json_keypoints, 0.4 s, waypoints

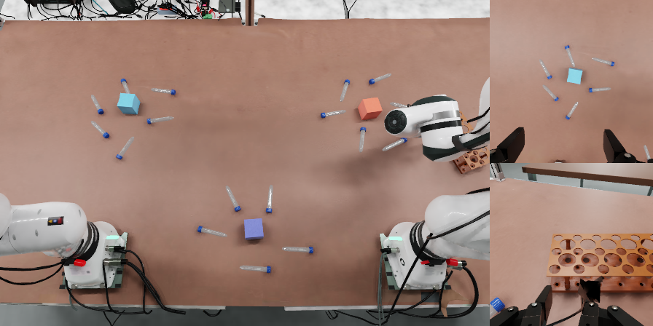R 406 -670 79, 26 -76 -59, -94 -34 3, 36. L 537 498 500, -6 1 -100, 8 -100 -2, 89. Camera -91 18 1045, 35 1 -94, 0 -100 -1
{"right": {"points": [375.5, -578.4, 149.7, 432.7, -660.6, 77.8, 379.6, -679.6, 79.4]}, "left": {"points": [544.3, 496.7, 619.6, 541.1, 443.9, 498.9, 532.7, 552.4, 500.8]}}

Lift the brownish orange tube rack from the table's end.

{"right": {"points": [392.6, -623.2, 101.7, 451.6, -706.1, 32.2, 398.7, -725.0, 32.5]}}
